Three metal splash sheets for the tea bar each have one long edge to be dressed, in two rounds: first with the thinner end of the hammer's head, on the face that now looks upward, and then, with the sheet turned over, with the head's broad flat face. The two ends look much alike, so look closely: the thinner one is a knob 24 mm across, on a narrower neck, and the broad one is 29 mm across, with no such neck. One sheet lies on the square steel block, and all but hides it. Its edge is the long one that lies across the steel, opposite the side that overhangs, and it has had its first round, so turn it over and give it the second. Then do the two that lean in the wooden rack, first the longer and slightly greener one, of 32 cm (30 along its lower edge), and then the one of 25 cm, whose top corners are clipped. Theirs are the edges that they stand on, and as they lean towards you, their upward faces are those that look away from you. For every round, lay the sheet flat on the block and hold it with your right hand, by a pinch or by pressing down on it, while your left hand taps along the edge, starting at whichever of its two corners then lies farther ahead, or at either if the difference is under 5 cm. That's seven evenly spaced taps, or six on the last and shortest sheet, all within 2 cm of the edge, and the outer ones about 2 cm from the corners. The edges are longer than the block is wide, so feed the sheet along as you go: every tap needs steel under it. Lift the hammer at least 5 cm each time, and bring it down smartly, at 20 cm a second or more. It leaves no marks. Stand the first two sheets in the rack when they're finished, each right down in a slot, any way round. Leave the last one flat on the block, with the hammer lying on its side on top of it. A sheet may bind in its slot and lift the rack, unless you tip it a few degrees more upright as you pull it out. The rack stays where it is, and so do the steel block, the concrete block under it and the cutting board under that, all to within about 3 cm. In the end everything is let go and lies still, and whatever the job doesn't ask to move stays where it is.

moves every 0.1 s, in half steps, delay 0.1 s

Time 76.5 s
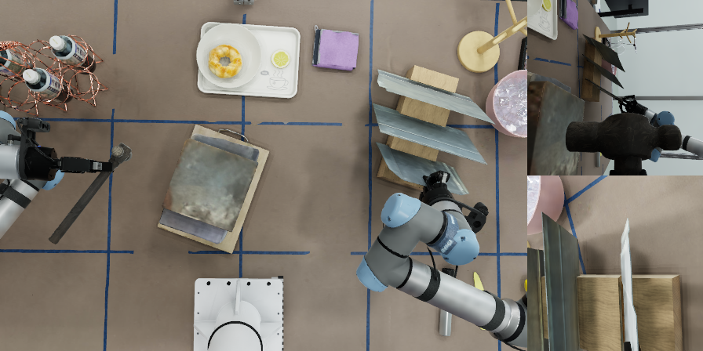C587 R614779260515587547472550418005 L418741266598517495517402498022

R487416457
R487430463
R490444469
R493464480
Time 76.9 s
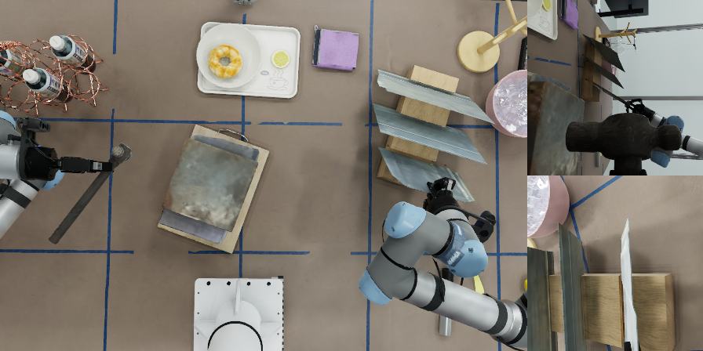C587 R613771256515587547472550418005 L418741266598517495517402498022

R495478488
R495488492
R498494496
R498498498
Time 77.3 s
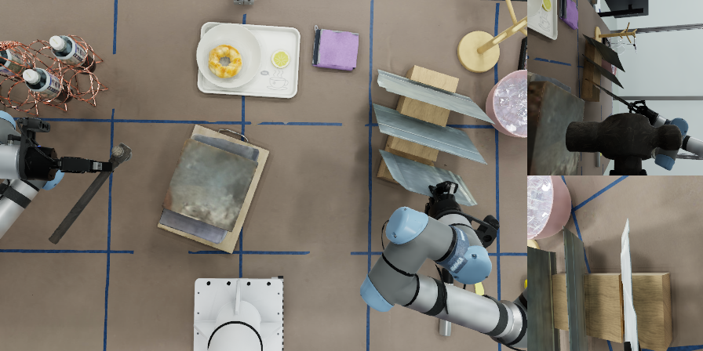C587 R612767254515587547472550418005 L418741266598517495517402498022

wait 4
R496500500
R494500498502500500495
R476498496508500497495
R459494493512500497495
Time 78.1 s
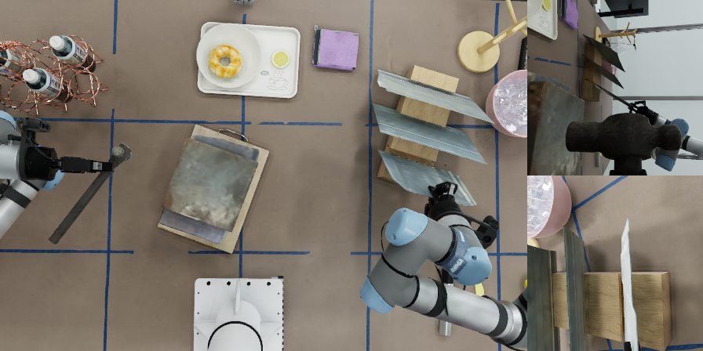C587 R611767253515587548473550418005 L418741266598517495517402498022

R427490487520498495495 L500500500504500500490
R401486483528498492495 L500500500508500499490
R374482478535490490495 L500500500528502498490
R354478476541482489495 L500500500546504499490
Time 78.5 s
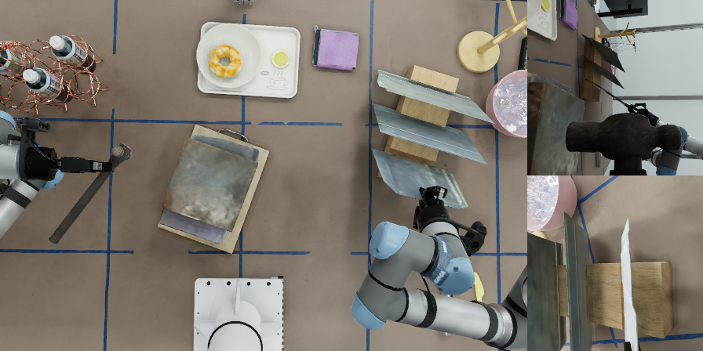C587 R604766252516583554474556421005 L418741266598517495517402496022

R342476473545466491495 L502500500580506499490
R334474471545454491495 L504500498608508499490
R330474469548440495495 L506500500638510501490
R328474470548430497495 L506500500659512503490
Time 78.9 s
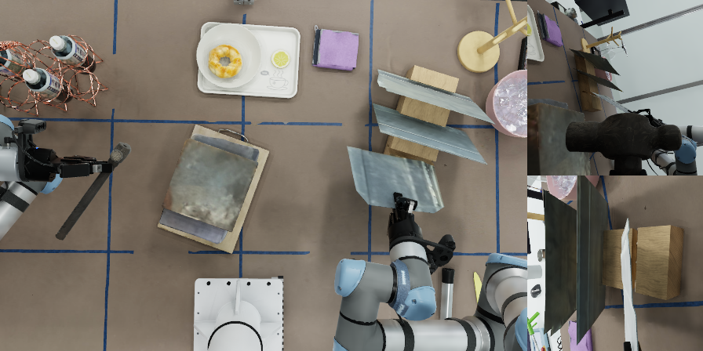C587 R583764249510569571489572432005 L418741266598518499516409461022

R326474470548424501495 L506502500675514506490
R325474468548422505495 L506502500683514510490
R328474472549422509495 L506502500693516515490
R330476473549422511495 L506502500702516518490
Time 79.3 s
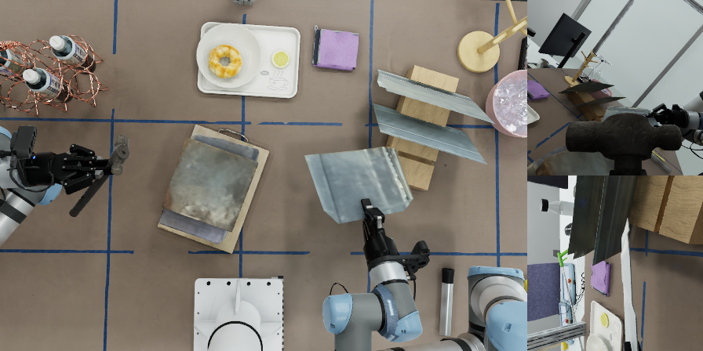C587 R562761246484554583508584447005 L419741266598518506514451414022

R330482479547422515495 L506500500710518524490
R331488485547420519495 L506500500718518529490
R327502488546420525495 L506500500727520535490
R325512492546418529495 L506500498733520540490
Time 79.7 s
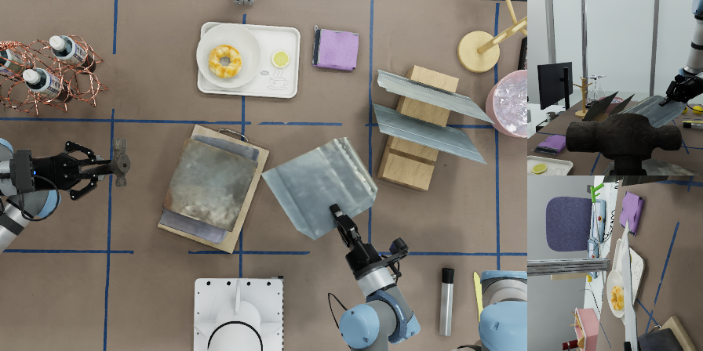C587 R544761243458539582516592464005 L419741266598518512511506401022

R321526492544416533495 L506500498738522546490
R321540492542414535495 L506500498740522552490
R323552492538416535495 L506500498728520553490
R331558491532418534495 L506500500718520553490
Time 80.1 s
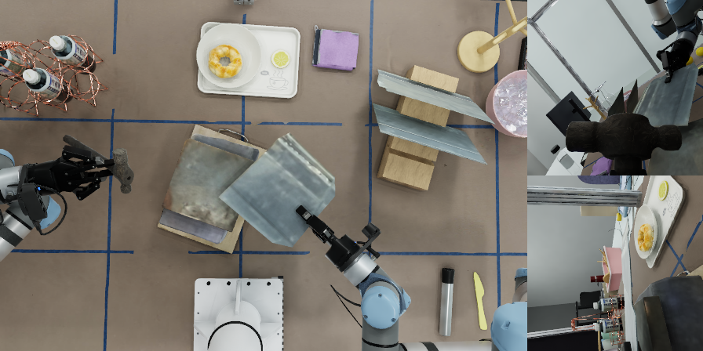C587 R520765242425517564511599487005 L420741266596518520500572431022

R345564492524430528495 L512502503688516547490
R355564496518438523495 L520502505657514542490
R382560498511456515495 L557508520620510532490
R406554500507468510495 L593512536584506524490
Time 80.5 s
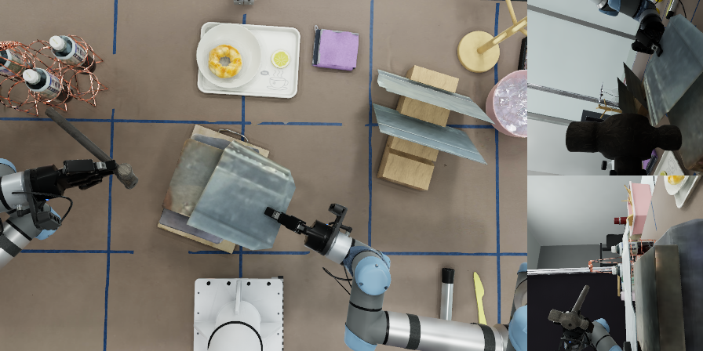C587 R503772241410503543502600498005 L421741267595519526486597480022

R436546502504482506495 L644520558549504515490
R458538503502490502495 L688524578524502506490
R476532504 L717530590510502503490
R488528503 L735532596
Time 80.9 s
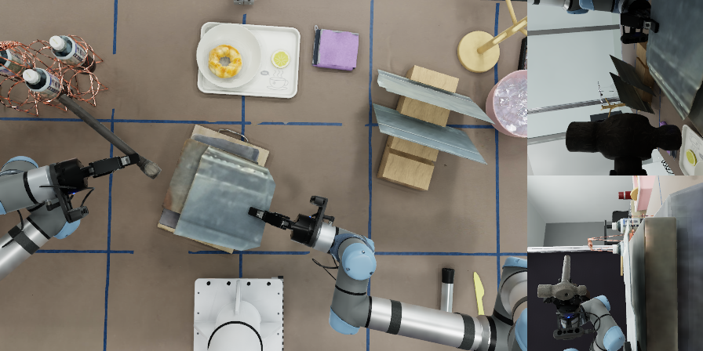C587 R494779240406500534500600500005 L439744274594518529479597508022

R494520502 L718528588
R498516502 L698524579
R498510502 L646518556
R500506502 L603512537
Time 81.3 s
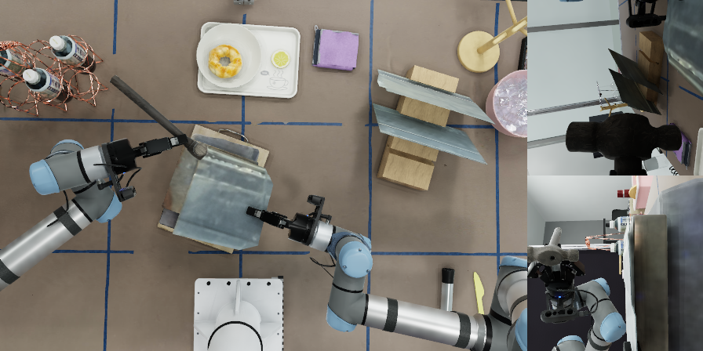C587 R493781241406500534500600500005 L464747285594518529478597509022

R500504502 L562508522
L535504512
L518502505
L510502501
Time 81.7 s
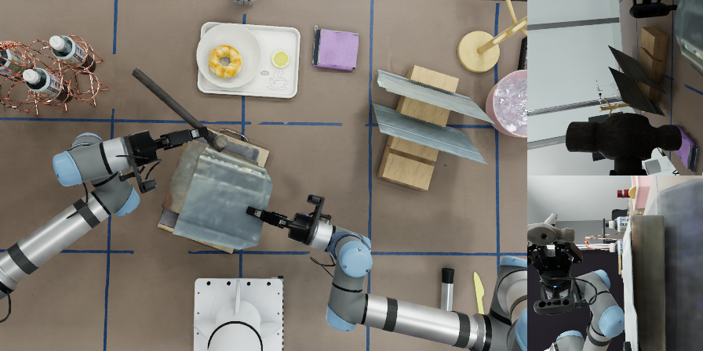C587 R493781241406500534500600500005 L471748288594518529478597509022

L506502500
hold
hold
hold
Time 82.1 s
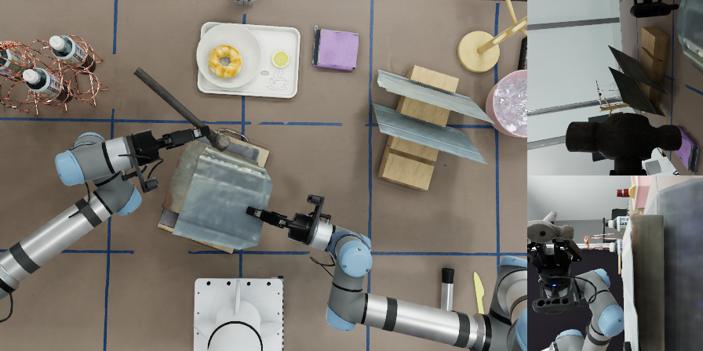C587 R493781241406500533500600500005 L472748288594518529478597509022

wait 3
L477540490
L455580481502500500490
L417664465
L387734454
L452594479
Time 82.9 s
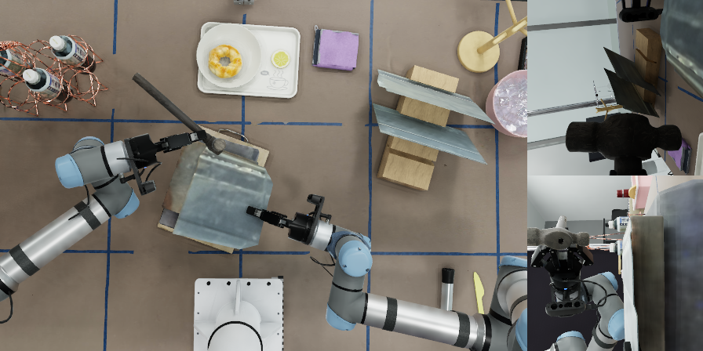C587 R493781241406500534500600500005 L468757286594518529478597509022

L527430508
L547352479
L546326441
L501414432
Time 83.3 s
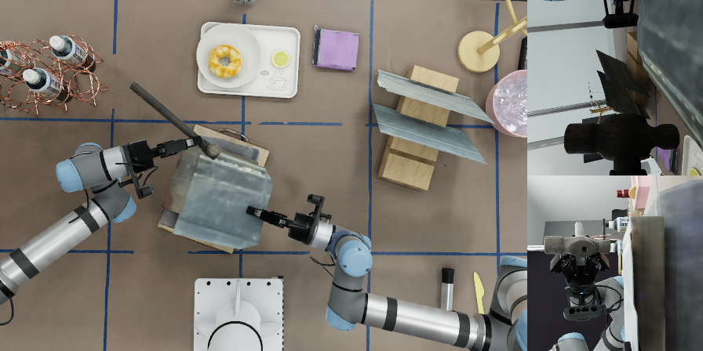C587 R493781241406500534500600500005 L466760284594518529478597509022

L463516430
L419638435
L388728441
L452594475
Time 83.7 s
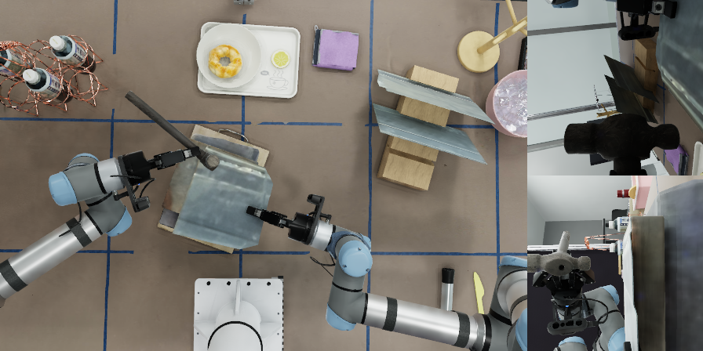C587 R493781241406500534500600500005 L464757276594518529478597509022

L524430504
L549350477
L546326441
L503414432
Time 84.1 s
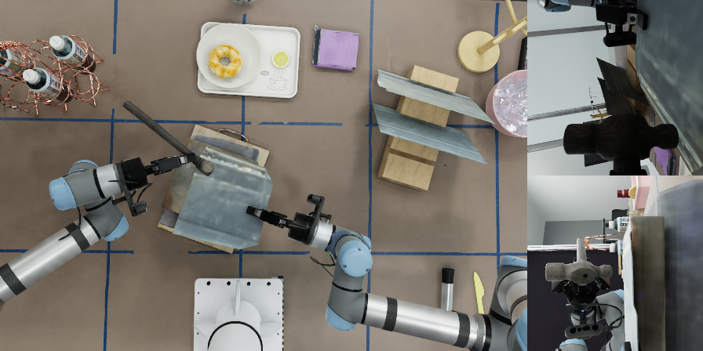C587 R493781241406500534500600500005 L464757273594518529478597509022

L463516432
L420638441
L388726447
L452592477
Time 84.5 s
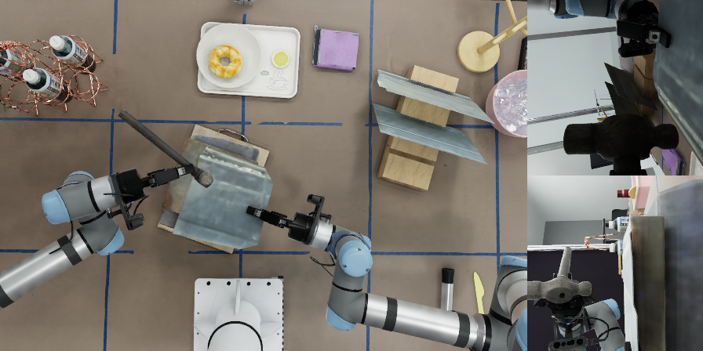C587 R493781241406500534500600500005 L459761265594518529478597509022

L526430502
R500498498 L551362513
R500500500 L500500500500500500490
L500500500
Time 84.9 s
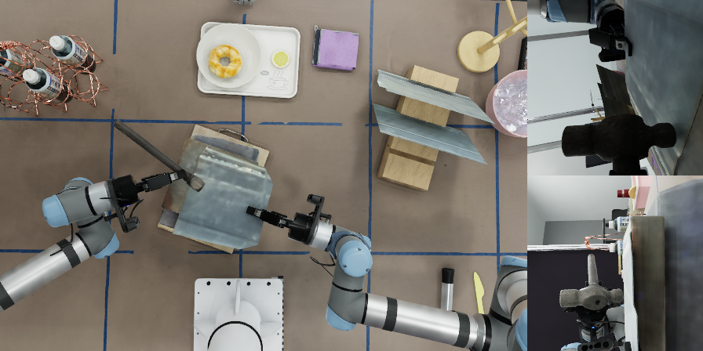C587 R493781241406500534500600500005 L457765264594518529479597509022

L482522499
L482530497
L490518497
L496510498
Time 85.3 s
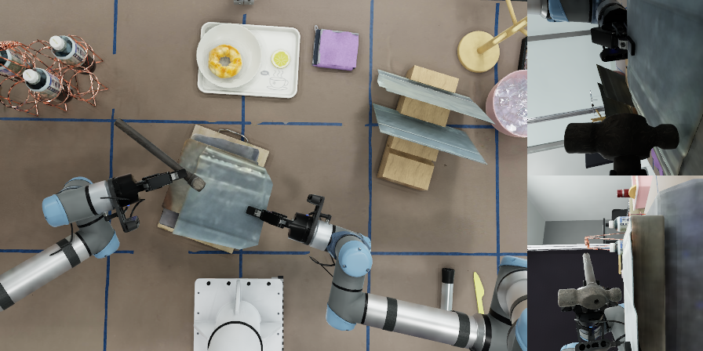C587 R493781241406500533500600500005 L455767264594516529480597510022

L498504498
L498504498
hold
hold
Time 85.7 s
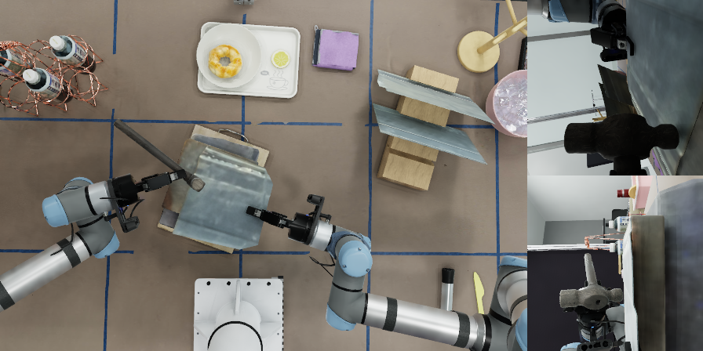C587 R493781241406500533500600500005 L455767264594515529481598510022

hold
L500478500
L500454500
L514406503
L525360510
L545366517500500502490
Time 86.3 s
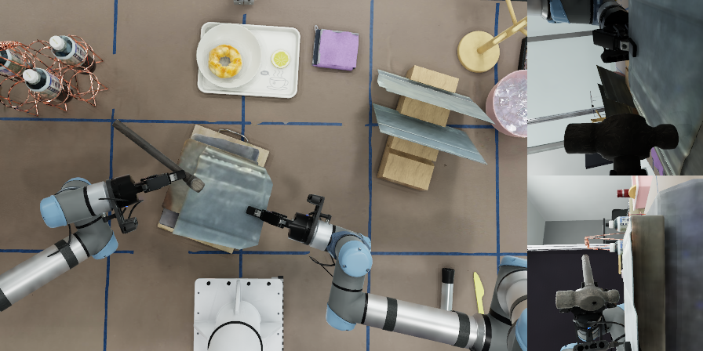C587 R493781241406500533500600500005 L455764263594517529479597510022

L559388520
L553422518
L545448515
L529466510
